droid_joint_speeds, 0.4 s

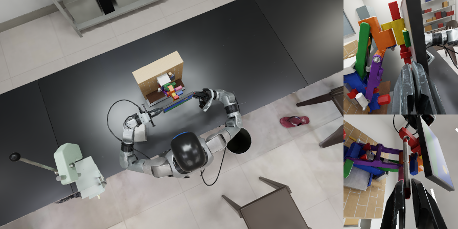R joints -18 -53 -7 11 -95 -50 -72, 270 -156 202, 27 90 35, -73 -5 69, 8. L joints -41 56 -15 -15 -61 9 -57, 255 23 247, 0 -99 10, -96 -3 -28, 0. Camera 17 69 1189, 20 -8 -98, -41 -91 -1

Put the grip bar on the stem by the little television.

[0.02, 0.04, 0.00, -0.08, 0.04, 0.01, 0.09, 1.00, 0.00, 0.00, 0.00, 0.00, 0.00, 0.00, 0.00, 1.00]
